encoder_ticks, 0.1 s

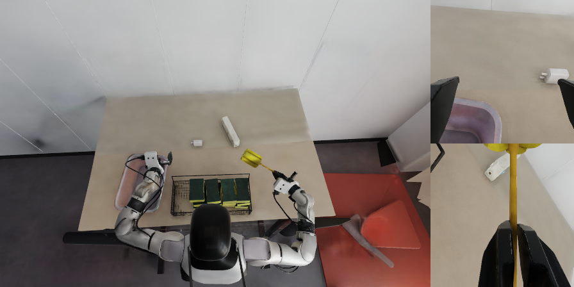R joints -2 -65 -14 6 22 -17 43, 328 -254 162, 79 51 -35, 59 -47 66, 5. L joints -40 82 -27 -10 -97 20 26, 398 257 186, 94 -1 -34, 2 -100 8, 79. Camera -82 -21 1110, 50 3 -86, 3 -100 -2
2023,1313,1894,2117,2297,1852,2538,5,1592,2981,1740,1939,949,2278,2345,79

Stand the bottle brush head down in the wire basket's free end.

1976,1309,1917,2083,2242,1789,2530,0,1592,2985,1751,1945,941,2277,2341,79
